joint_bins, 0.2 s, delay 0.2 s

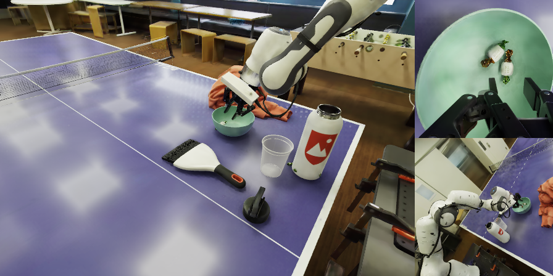R joints -22 48 12 -104 -16 172 90, 719 -93 72, 37 4 -93, 93 -4 37, 38. Camera 328 588 506, 48 -65 -58, -79 -61 2

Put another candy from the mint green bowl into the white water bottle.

130 135 127 136 128 127 128 111
